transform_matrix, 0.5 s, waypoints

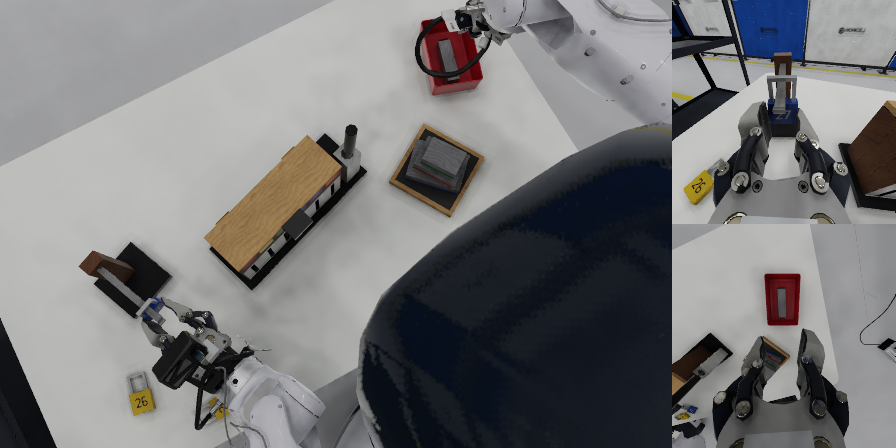R 529 -348 207, 32 -13 -94, -40 -92 -1, 42. L 439 266 118, 95 32 0, 32 -95 1, 32. Camera 260 71 1023, 16 -10 -98, -54 -84 0
right matrix: 0.859 -0.399 0.321 0.529 -0.376 -0.917 -0.133 -0.348 0.348 -0.006 -0.937 0.207; gripper: 0.042
left matrix: 0.002 0.322 0.947 0.439 0.007 -0.947 0.322 0.266 1.000 0.006 -0.005 0.118; gripper: 0.032

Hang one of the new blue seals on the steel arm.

right matrix: 0.859 -0.399 0.322 0.529 -0.375 -0.917 -0.134 -0.348 0.349 -0.006 -0.937 0.207
left matrix: 0.003 0.321 0.947 0.461 0.002 -0.947 0.321 0.275 1.000 0.001 -0.003 0.118; gripper: 0.000
